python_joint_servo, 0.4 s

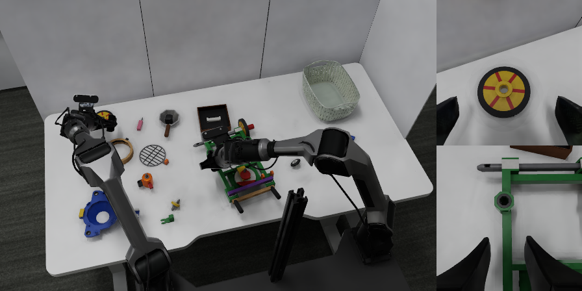R joints 61 121 -87 -35 45 71, 316 66 85, 49 9 -87, 18 -98 1, 34. L joints 24 138 -105 -54 36 81, 584 419 54, 66 -24 -71, -36 -93 -1, 99. Camera -433 230 1231, 57 -12 -81, -21 -98 0
right.servo_j([1.057, 2.116, -1.511, -0.609, 0.788, 1.231])
right.gripper.move(0.034)
left.servo_j([0.422, 2.408, -1.836, -0.950, 0.630, 1.415])
left.gripper.move(0.099)

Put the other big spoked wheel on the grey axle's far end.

right.gripper.move(0.035)
left.servo_j([0.428, 2.413, -1.835, -0.975, 0.629, 1.420])
left.gripper.move(0.100)
